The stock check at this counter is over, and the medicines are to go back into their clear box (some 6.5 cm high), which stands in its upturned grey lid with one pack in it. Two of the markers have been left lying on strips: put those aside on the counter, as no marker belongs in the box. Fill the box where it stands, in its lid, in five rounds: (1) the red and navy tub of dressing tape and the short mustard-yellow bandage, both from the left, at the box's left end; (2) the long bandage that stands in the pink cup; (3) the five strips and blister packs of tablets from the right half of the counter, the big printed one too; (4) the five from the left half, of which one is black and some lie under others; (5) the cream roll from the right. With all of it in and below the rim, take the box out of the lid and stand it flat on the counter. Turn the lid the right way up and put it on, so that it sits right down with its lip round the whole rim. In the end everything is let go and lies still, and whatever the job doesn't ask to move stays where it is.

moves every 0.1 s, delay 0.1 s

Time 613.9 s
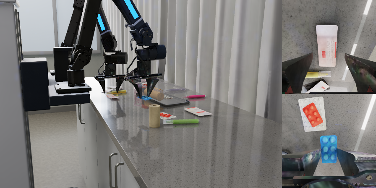C512 R504561524503600502413503450035 L460572599499600500412499453068

R508495522
R508496521500502499490
R511495527500502498490
R515493536501501497490
R509496522
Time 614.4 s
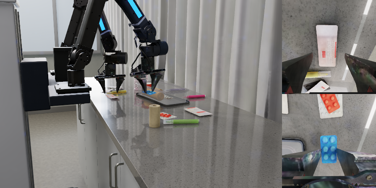C512 R509558538505600503413506451035 L460572599499600500412499453068

R509496521500501499490
R512495527500501498490
R515494536501501497490
R509497522
R509498521
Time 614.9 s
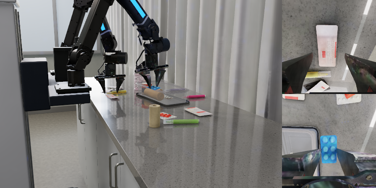C512 R514556551508600505413509451035 L460572599499600500412499453068

R512497527500501498490
R514495536501501497490
R508497523
R509498522500502498490
R512498527
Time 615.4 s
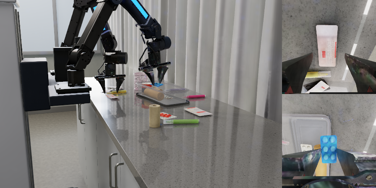C512 R519554563510599506413511453035 L460572599499600500412499453068

R515497536501501497490
R508498522
R509500521
R513500528500501498490
R514500536
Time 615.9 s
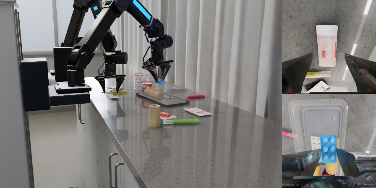C512 R524553576512599507413514454035 L460572599499600500412499453068

R507500523
R507505521500501499490
R512509526
R510509525
R503516512
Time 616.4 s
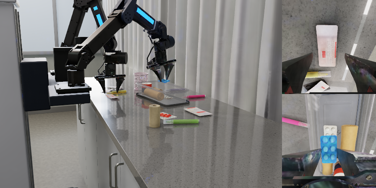C512 R529555590514599508413516454035 L460572599499600500412499453068

R502524503
R503519502
R504518503
R505517505
R504520504
